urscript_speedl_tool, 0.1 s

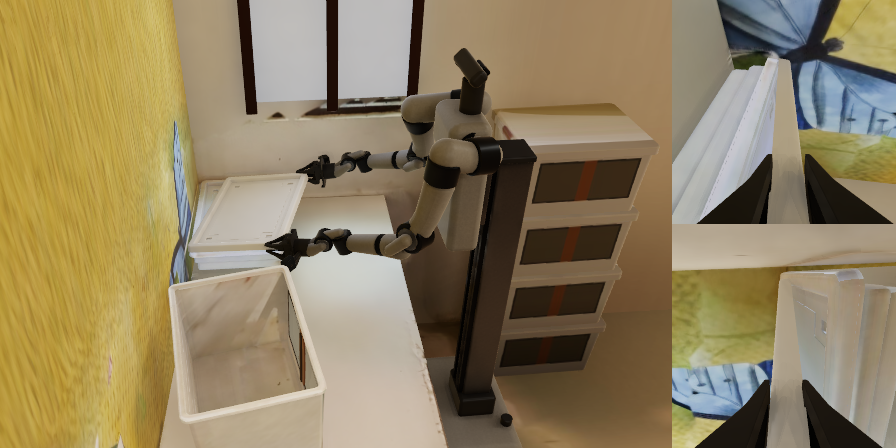R -134 1234 2129, -99 15 6, 15 99 -3, 20. L -210 1232 1671, -96 15 22, -15 -99 3, 20. Camera 1381, 0 56 83, 100 0 0

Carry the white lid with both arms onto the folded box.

speedl(in_tool([0.002, 0.025, 0.000, 0.00, 0.00, 0.00]), a=5) # right
rq_move(255) # right
speedl(in_tool([-0.001, -0.016, 0.004, 0.00, 0.00, 0.00]), a=5) # left
rq_move(255) # left
